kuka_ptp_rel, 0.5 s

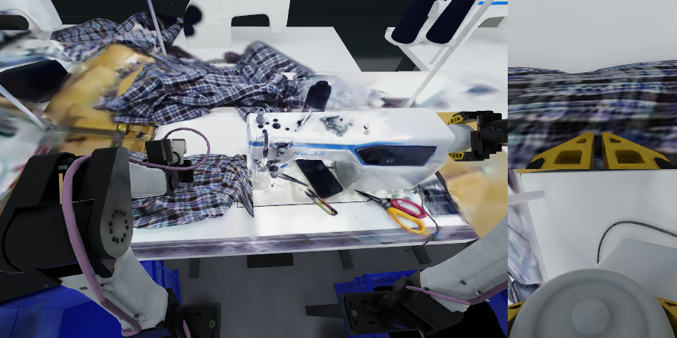R joints -44 117 108 -59 -27 49, 391 -525 172, 55 10 -83, -84 0 -55, 77. L joints 6 107 45 17 5 5, 432 282 20, 70 -1 -71, -1 -100 0, 5. Camera 20 83 596, 56 -5 -82, -6 -100 3

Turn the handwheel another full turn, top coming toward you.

R: PTP_REL {A1 -4.06, A2 -8.76, A3 -25.13, A4 36.87, A5 -14.71, A6 8.50}
R: GRIP(66.3)
L: GRIP(4.7)
